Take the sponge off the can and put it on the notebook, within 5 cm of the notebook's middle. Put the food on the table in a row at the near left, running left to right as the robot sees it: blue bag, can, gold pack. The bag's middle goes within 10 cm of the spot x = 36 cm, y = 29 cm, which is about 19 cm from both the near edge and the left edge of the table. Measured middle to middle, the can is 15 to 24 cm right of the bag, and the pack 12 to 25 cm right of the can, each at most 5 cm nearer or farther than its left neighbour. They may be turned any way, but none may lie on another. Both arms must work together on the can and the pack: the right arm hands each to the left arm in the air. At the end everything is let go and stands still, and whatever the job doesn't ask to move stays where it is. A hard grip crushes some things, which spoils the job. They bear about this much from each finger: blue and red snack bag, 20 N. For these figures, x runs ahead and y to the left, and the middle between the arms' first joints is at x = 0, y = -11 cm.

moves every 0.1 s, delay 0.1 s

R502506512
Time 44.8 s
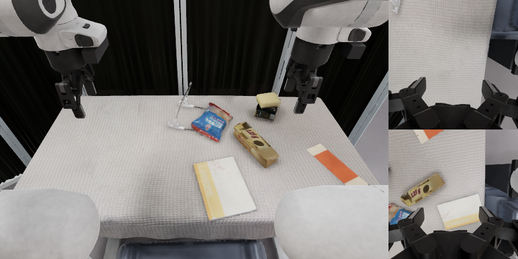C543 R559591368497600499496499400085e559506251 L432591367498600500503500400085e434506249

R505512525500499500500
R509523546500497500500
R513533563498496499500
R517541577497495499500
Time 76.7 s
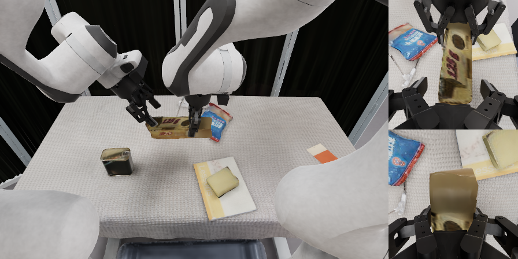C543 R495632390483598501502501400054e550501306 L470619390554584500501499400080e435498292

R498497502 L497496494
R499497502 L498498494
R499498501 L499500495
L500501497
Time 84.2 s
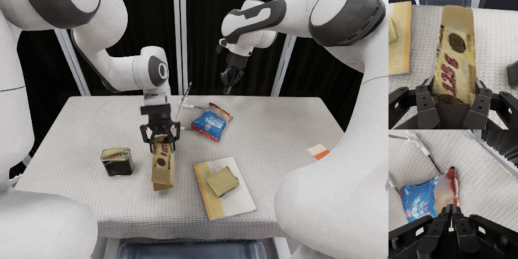C543 R530644458477596485572527564002e575545357 L470655385506584446400503494055e442517336

R509551508 L496502505501504504490
R511540506 L497502503500503503490
R511530504 L499502501500502503490
R510523504 L499503500
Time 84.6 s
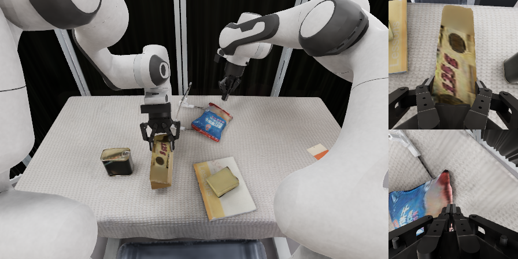C543 R530654459477596485572527564001e574551360 L470654386503585447400502498055e443518336

R510519503500498498499 L499502500
R510519503500497498499
R509520502500497498499
R508519501 L498499500
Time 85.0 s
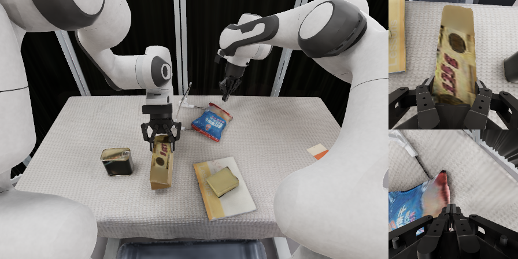C543 R531655460477596486572526564001e574552360 L470655386501585447400500498055e443518337

R505514501 L499498499
R502507501 L500498499
L501498499
R500496501 L501499499
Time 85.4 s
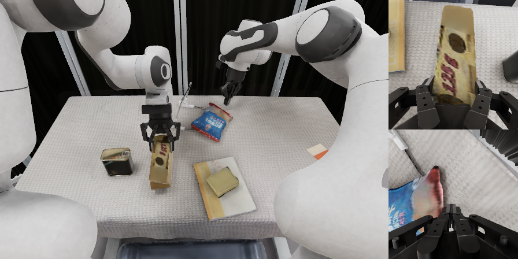C543 R532660460479596485571526565001e574555361 L469655387501585447400500498055e443518337

R500495500
R500496499
R500497497
R500498497
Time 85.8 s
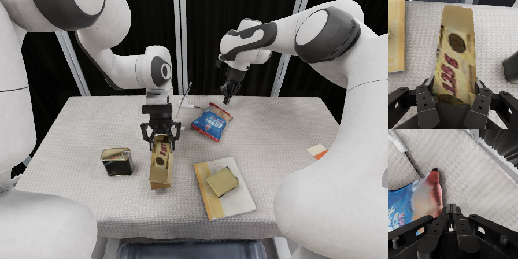C543 R532659461478597485571526565001e574555362 L469655386501585447400500498055e443518337

R500498497
R500498497
R500498497
R500499497
R500499496
R500500496
R500500496
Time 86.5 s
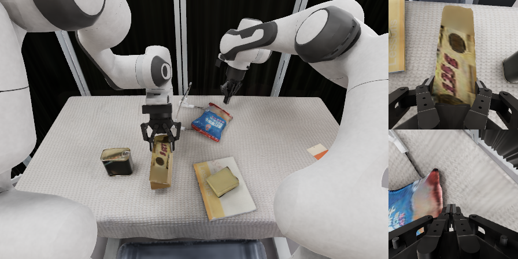C543 R532659461479597486571526566001e574555361 L469655386501585447400500498055e443518337

R501500497
R501500498
hold
hold
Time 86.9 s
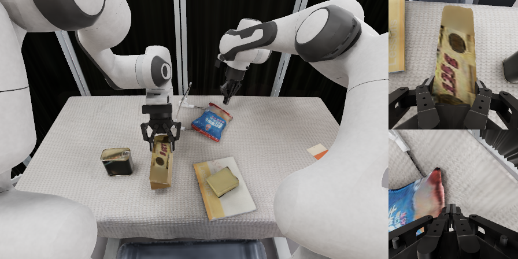C543 R532659460479597485571526566001e574555361 L469655386501585447400500498055e443518337

hold
hold
hold
hold
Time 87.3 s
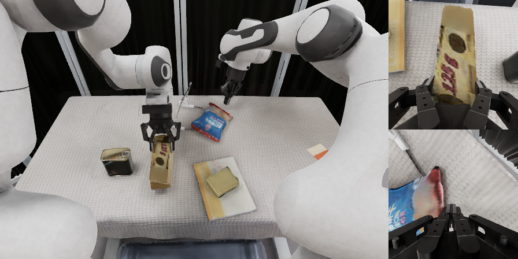C543 R532659460479597485571526566001e574555361 L469655386501585447400500498055e443518337

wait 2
L500504500
L500509501500499500490
L500515502
L500520503
L500524504501498500490
L500527506
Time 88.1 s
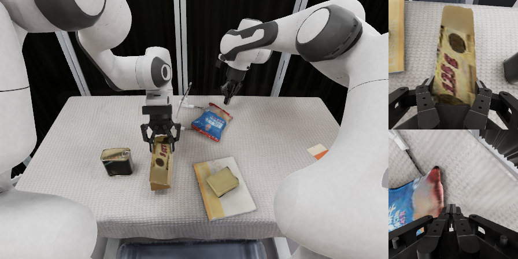C543 R532659460479597485571526566001e574554361 L469656386501584447400499497055e443519338

L500523506
L500518506
L500513506
L500510507
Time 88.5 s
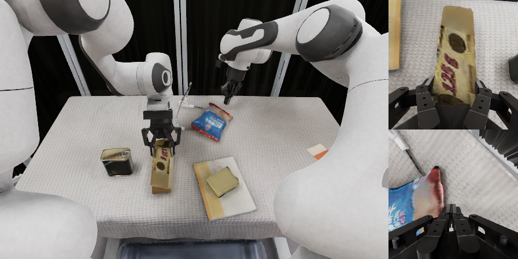C543 R532659460479597485571526566001e574554361 L469660386501584447400499497055e444521340

L500508508501499499526
L500508507501499499526
L500507506501499499526
L500506505500499499519
